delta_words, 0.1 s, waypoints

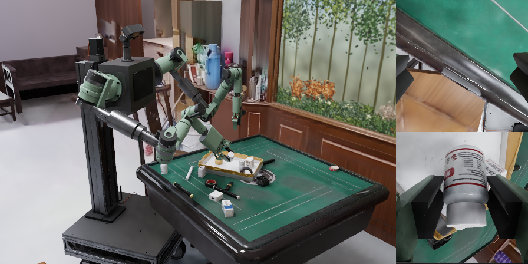R 157 767 1752, 63 73 26, 46 -62 64, 35. L 236 759 2164, 1 100 -4, -32 -4 -95, 75. Camera 866, 0 34 94, 100 0 0

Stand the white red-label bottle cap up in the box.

R right 24 down 2 away 26 tipnear 20 ccw 13 tipright 9 close 6 L right 0
